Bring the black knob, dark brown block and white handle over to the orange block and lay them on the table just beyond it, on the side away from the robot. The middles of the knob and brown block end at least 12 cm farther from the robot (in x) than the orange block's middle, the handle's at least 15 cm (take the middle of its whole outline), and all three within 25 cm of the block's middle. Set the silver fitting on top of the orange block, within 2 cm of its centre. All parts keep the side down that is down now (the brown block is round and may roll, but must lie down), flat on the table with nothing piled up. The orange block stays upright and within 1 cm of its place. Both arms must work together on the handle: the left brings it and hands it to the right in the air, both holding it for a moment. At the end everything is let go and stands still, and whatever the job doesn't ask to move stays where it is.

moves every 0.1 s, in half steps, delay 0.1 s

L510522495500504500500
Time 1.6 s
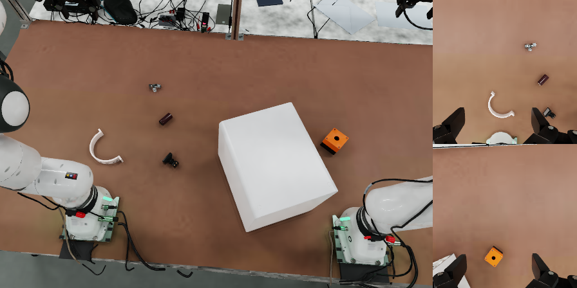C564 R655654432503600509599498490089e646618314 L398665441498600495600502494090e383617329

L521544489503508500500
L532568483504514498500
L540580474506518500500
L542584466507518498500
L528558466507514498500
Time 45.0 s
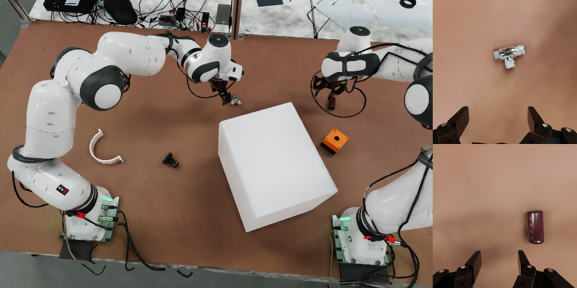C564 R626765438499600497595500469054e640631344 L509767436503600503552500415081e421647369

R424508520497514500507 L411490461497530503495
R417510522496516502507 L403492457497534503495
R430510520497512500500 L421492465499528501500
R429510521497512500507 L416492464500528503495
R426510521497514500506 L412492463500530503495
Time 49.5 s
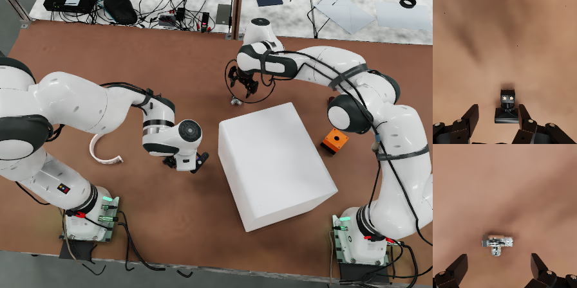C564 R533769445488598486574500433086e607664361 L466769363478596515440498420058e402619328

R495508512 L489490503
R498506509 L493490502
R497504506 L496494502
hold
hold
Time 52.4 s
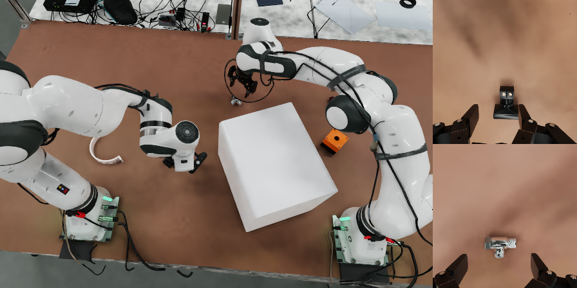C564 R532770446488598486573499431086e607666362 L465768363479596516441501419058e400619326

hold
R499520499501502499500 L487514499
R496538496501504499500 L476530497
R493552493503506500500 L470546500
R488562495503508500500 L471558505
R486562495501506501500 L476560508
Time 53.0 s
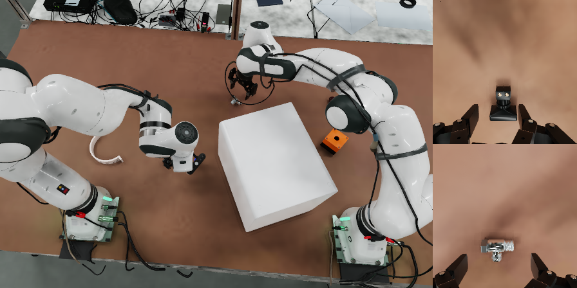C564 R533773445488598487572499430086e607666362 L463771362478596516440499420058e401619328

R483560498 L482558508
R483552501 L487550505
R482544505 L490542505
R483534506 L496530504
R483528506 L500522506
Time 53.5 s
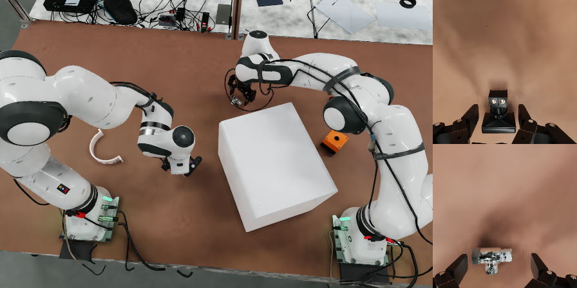C564 R533782443488598486571499429086e606669363 L459780364477596515440498420058e405622336

R485520508 L504512504506498497500
R483516509 L504506504506498497500
R483512509 L506504503506498497500
R485512511 L504502504506500497500
R485512511 L504502504506500497500
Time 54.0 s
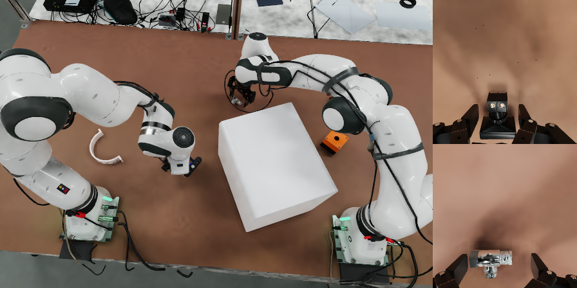C564 R532783443488598486571499429086e605670363 L459782364476596514440497420058e407623339

R485512511 L503502503506500497500
R486512509
R489508509
R492504509
R496502507
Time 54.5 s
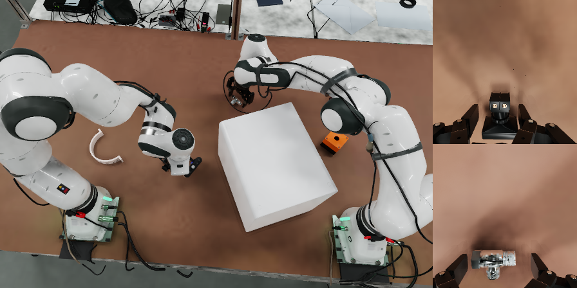C564 R531785443488598487570500429086e605671363 L459782364477596516440500420058e407623339

R500498506500502500460 L499500499500500500460
R501498501500500500460 L499500499500500500460
R501498499499500499460 L497500500500500500460
R501498496499500499460 L497500500500500500460
R503498494499500499460 L497500500500500500473
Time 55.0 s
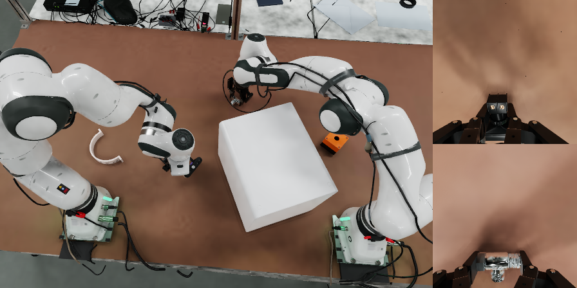C564 R530785445487599488570500429058e604672363 L460782364478596516440500420027e407623339

R503498494497500500460 L497500500500500500473
R503498494497500500460 L497500500500500500473
R503498494
R501498496
hold
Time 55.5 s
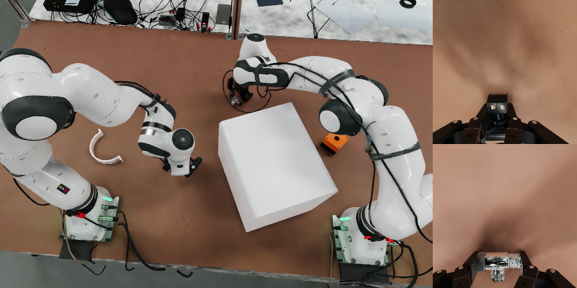C564 R530785444488599488570500429058e604672363 L460782364478596516440500420027e407623339

hold
R501484499 L499486499
R501470499 L499472499
R500442500 L499442499
R500414500 L497412500
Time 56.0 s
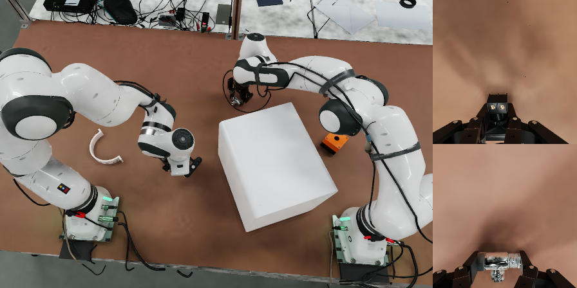C564 R530784444488598487570499429058e604671363 L460782364478596516441499419027e406623338

R500404500 L495398506
R504408498 L488394510507504501490
R506436497 L485418508507504501490
R506466497 L485444502506504503490
R507488495 L488466495
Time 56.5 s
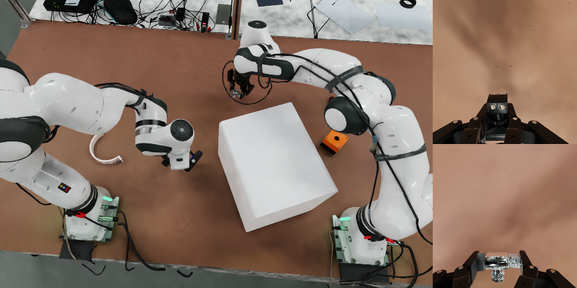C564 R530770444488598487571500429058e605666361 L460770365479596516441500419027e400619327

R507500495 L494478489
R507500495 L498482487
R507500495 L500482489
R504500496 L502482491
R503498497 L503482494
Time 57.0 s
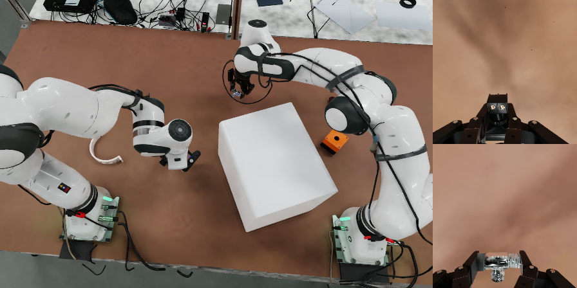C564 R530770444488598487570499429058e605665361 L459769365478596516441500419027e398618323

R503496500 L504486498
R501494501 L501492501
R501494501
R501496501 L499504501
L499506501
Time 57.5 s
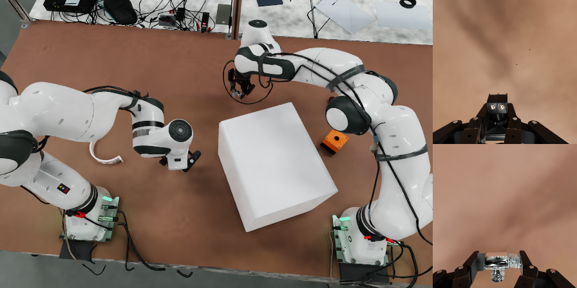C564 R530770444488598487570499429058e606665361 L459766364478596517440501420027e397618320

L499506501
L499506501
L499506499
L500506497
L500506497
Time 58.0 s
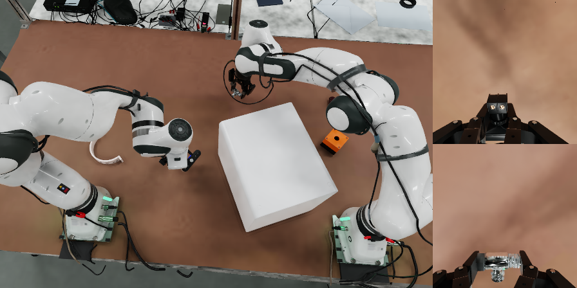C564 R531769444488598487570499429058e606664360 L459766364478596517440500420027e397618320

L503506497
L503506497
L503506497
L503504497
L504504498
L504502498
L504500501
L506500503
L506500503
L504500501
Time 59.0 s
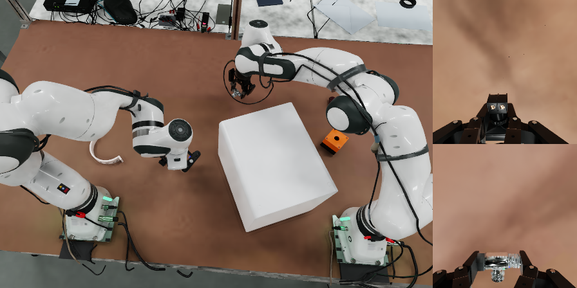C564 R531769444488598487570499429058e606664360 L459767364477596516440500420027e397618321

hold
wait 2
R517490494 L503500527500504500490
R535480483 L502500551500508500490
R558470469 L502500581500514500490
R575460454 L501504599500518500490
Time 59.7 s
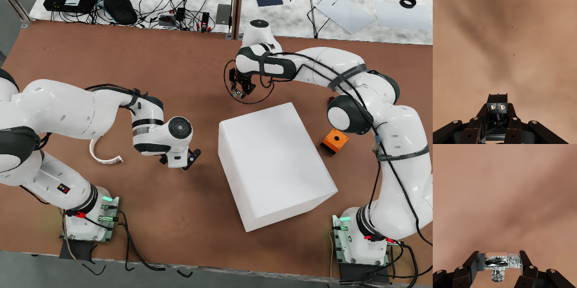C564 R532769444487598488570500428058e607662360 L460766367478596517439500421027e397618322

R585454443 L502506608500520500490
R570460448 L502508581501516501490
R573466442 L503508579501516501490
R574470440 L505506580501518501490
R582474437 L505502592501520501490
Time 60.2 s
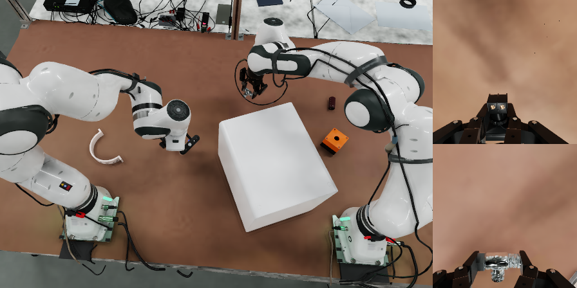C564 R544763439488599488569500428058e613650355 L459767383480596518433500426027e399619330

R570478448 L503500579501518501490
R574478446 L505502583501518501490
R577478446 L506502587501520501490
R584478441501496501490 L507502596503522500490
R570480448 L506502579503518500490
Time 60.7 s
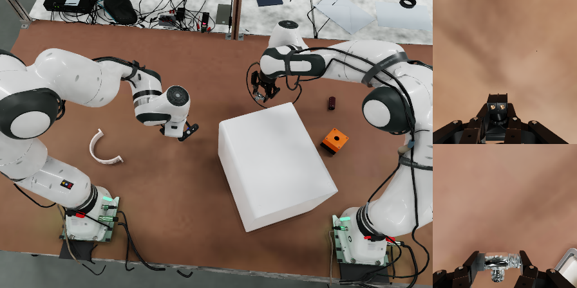C564 R556760432488598487570499428058e619640349 L460767398482596519426500433027e400621339

R573480447 L512502582503518500490
R576482445 L518502584501520501490
R584482441 L525500594503522503490
R572486452 L522500577503518503490
R574486452 L530502577503518503490
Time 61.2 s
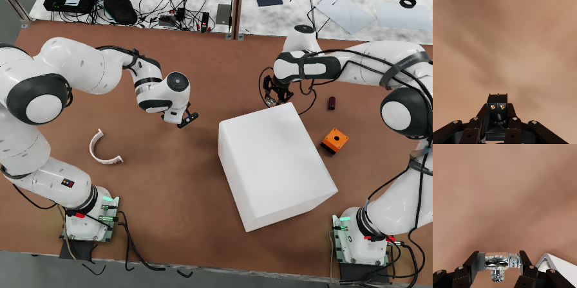C564 R568759425489599487571499429058e625633342 L462767413485597521420500440027e401624347

R577486449 L539502579503518503490
R584486447 L547500587503520503490
R570486453 L538498571503518503490
R573486453 L548500566503518503490
R577486452 L559500563504520504490
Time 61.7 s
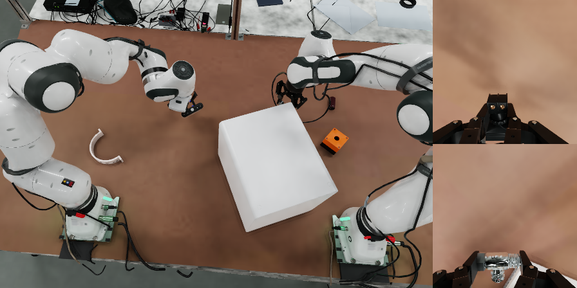C564 R581758418489598487571499429058e630628335 L468768426488597522415501448027e404629356

R584486447500498503490 L571496565504520504490
R570486456 L562494551503516506490
R572486455 L573496542503518506490
R573486453 L584494536503520506490
R581486447 L598492536504522504490
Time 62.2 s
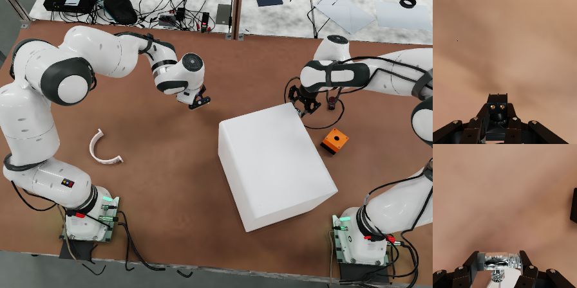C564 R593758411489598486571498430058e634624328 L478769435490597523410501456027e407635364

R568486456 L582492526504518504490
R570484453 L586492525504518504490
R572484452 L589492522504518504490
R579484450503498503490 L599490523504520504490
R565486456 L583490519503518503490
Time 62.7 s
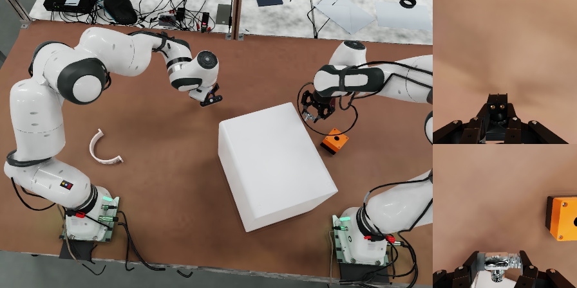C564 R606757404489598486571498430058e638621321 L493769439492597524406501465027e413641369

R568484456 L589490519503518503490
R570486453 L593490520503518503490
R579486450 L601488523504520504490
R566486458 L586488519506516503490
R566486458 L587488518506516503490
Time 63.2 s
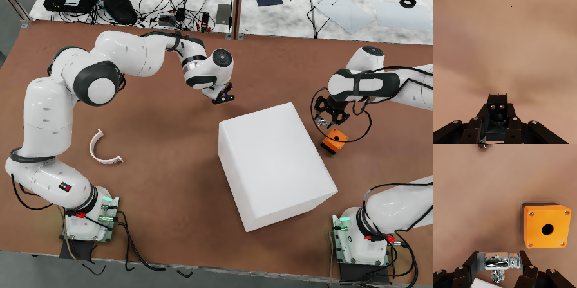C564 R619757398488598485571498430058e641619314 L508770442494597525403501474027e420649372

R562486459504496501490 L584488518504516501490
R562486459504496501490 L580486519503516503490
R559488462 L573484518503514503490
R552488467 L564484516504512501490
R546488471504496498490 L556484513504510501490
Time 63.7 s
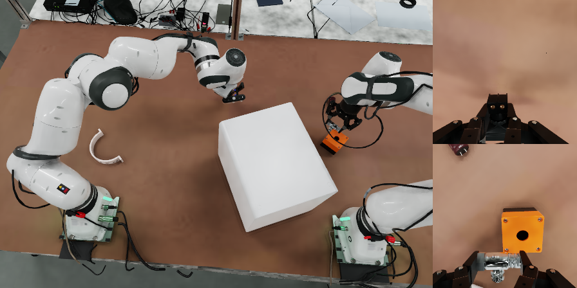C564 R628756392486598486571500430058e644617308 L520770444496597525402500482027e426657374

R539488476503496497490 L547484511504508501490
R533488479504496496490 L540482510503508503490
R532490480504494496490 L537480507503508503490
R532490480503494497490 L536480508504508501490
R533490482503494497490 L536480506504506501490
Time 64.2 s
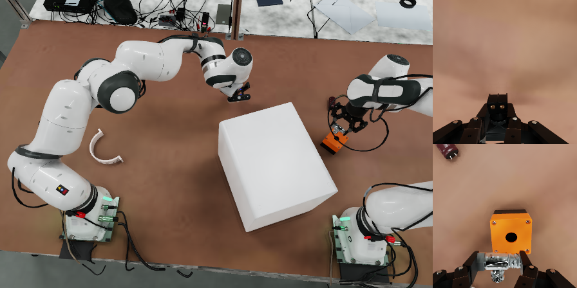C564 R632756389486598486571500430058e645617305 L526771445497597526401500486027e429662375

R535490483503496497490 L533480506504506501490
R529490483503496497490 L527480503504506501490
R523490486503496497490 L521480503
R519488488503496497490 L516480504
R516488488503494497490 L513478504
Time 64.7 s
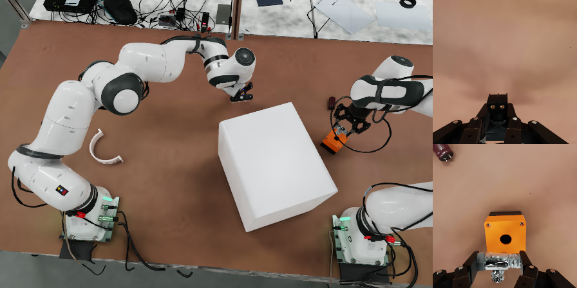C564 R635756388486598486571500429058e645617304 L529771445498597526401501488027e431664375

R518490489503494497490 L513478504
R516490488503494497490 L513480501
R512490490 L508486500
R507492493 L503496500
R501494496
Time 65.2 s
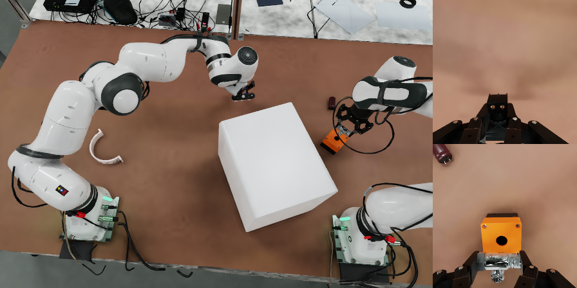C564 R637755387487598487572500431058e645617302 L531768446497596528401500489027e431664375

R497498497 L497504500
R496502499
R496502499
hold
hold
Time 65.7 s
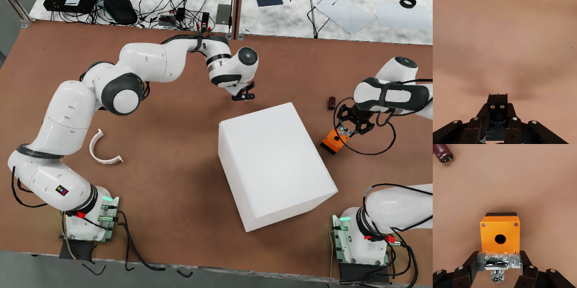C564 R637754387488598488573501431058e646617300 L531769446497596528401500489027e432665375

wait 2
R500518503 L500516500
R499534504 L500532500
R499548504 L501546499
R497556506 L503552500
R498550509 L504544501
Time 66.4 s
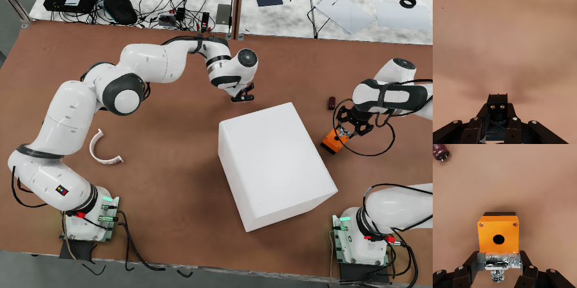C564 R637757386488598487573500432058e646617302 L530772445496596527400499490027e432666375

R496546510 L506536505
R495538512 L505528507
R495534512 L506522508
R493526510 L506516505
R493526510 L506516505
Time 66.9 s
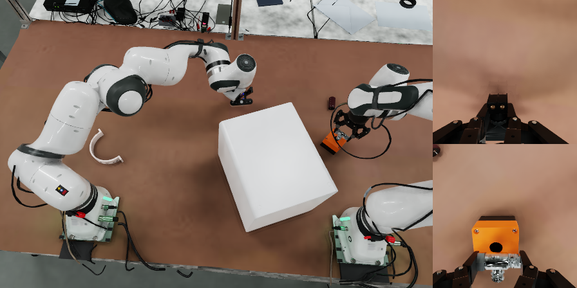C564 R637763386489598486573498432058e645617307 L530778445497596526400499491027e432669376

R492526509 L507516504
R492526509 L507516504
R492526509502504504490 L507516504
R491526510502504504490 L507516504503496497490
R491522510503504506490 L509512505503494497490
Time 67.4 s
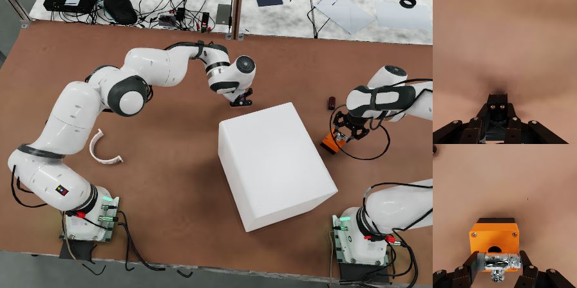C564 R638765386490598486574498432058e645618309 L529781445497597526400499491027e433670377

R489518512503504506490 L509508505504494498490
R488514510503504506490 L507504504504496498490
R488512510503504506490 L507502504504496498490
R488510510503504506490 L506502503
R488510510503504506490 L506502503
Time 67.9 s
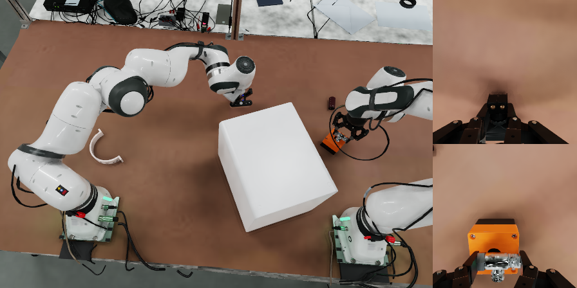C564 R638766386490598486574498432058e645618311 L530782446497597526400499491027e433671377

R490510507502504504523 L507502501504496498525
R496510504501502501523 L506502500503498500525
R497506503501502501523 L503500500501498499525
R499502501500500500517 L501500501500498500518
R497500500500500500505 L499500501500500500505
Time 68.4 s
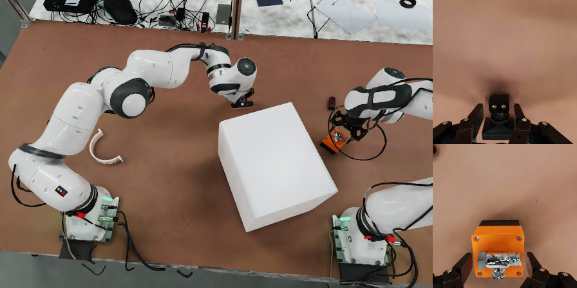C564 R637768387488598487572500431078e644618312 L531782446497596528401500489049e434671376

L497502503
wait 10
L501476493
L502452486
L493426475500496500500
L482404467499492501500
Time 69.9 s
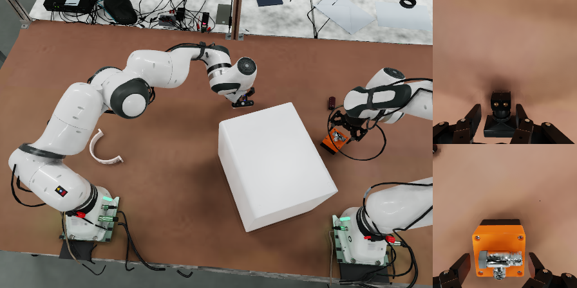C564 R636768387488598487573500431081e644618313 L532780446498596528401501489051e434671376

L470410464497490503500
L439424454499474504500
L410444447497460503500
L387462442496448504500
L372472442496444504500
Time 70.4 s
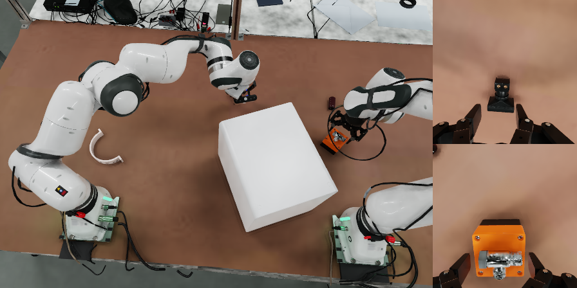C564 R636768387488598487573500431081e644618313 L529767443496595531402502479051e431662373

L393480453496458504500
L391482456496458504500
L386484455497452503500
L404488460497460503500
L396488459499458504500
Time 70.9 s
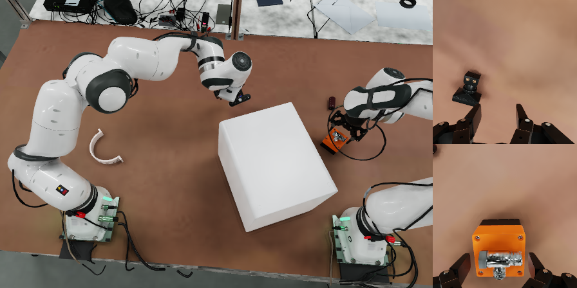C564 R636768387488598487572500431081e644618313 L515766439487595529411502454051e426652370

L389488458499452504500
L405488461497460503500
L398486460497458503500
L389486458497452503500
L405486461497460503500
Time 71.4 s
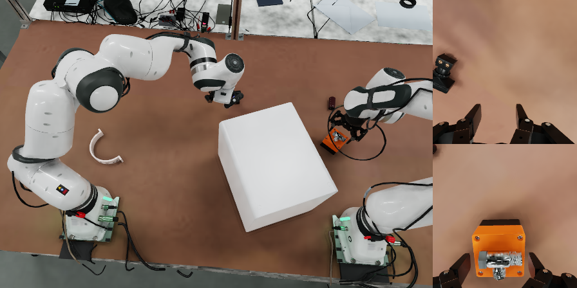C564 R636768387488598487572500431081e644618313 L503766436480594526423502436051e423646367

L398488460496458504500
L391488456497452506500
L408488461497460503500
R503482503 L399488459499456504500
R504468504 L392488455499452504500
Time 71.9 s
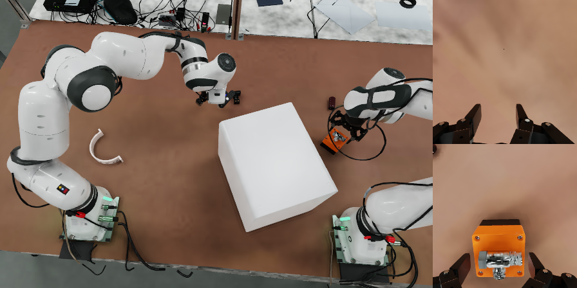C564 R636768387488598487572500431081e644618312 L490766433474594522439501420051e419642365

R504468501 L408486459497460503500
R507444501 L402486459497458503500
R510424501 L395486455497452503500
R511432500 L408486459497458503500
R492434512500492497500 L403486457497458503500
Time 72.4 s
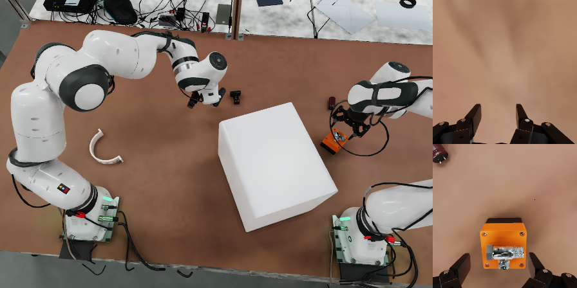C564 R636761389486598488572501430081e645617308 L478767431468593516459501409051e416638363

R471442520500488494500 L400486455497454503500
R467456518500486494500 L410486456497458503500
R450470528498484493500 L405486453499456504500
R439480531498482493500 L402486450499454504500
R445488528498482493500 L410486453497458503500
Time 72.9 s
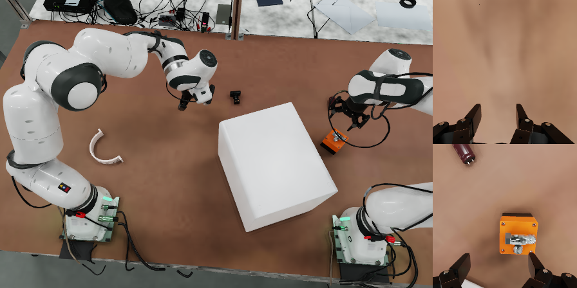C564 R630751394487599490576503435081e644617303 L466767428464593509480501402051e412635362

R436496534498482493500 L407486450497456503500
R434504540497480492500 L402484447497452503500
R443510535495482493500 L410484450497456503500
R437514539495482493500 L407484447497454503500
R434516542497480492500 L406486446497452503500
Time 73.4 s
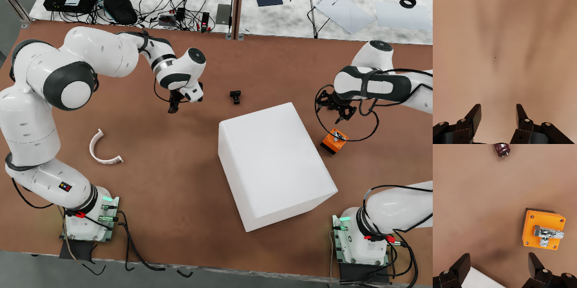C564 R617748399489599491582504443081e642617307 L453768424462592500502501400051e409632360

R442516539497482492500 L414486448497458503500
R437516542498482493493 L411486446497456503495
R432516544498480493493 L408486443497452503495
R442516539498482493494 L417484445496456502495
R437516542498482493500 L411484443496454502500
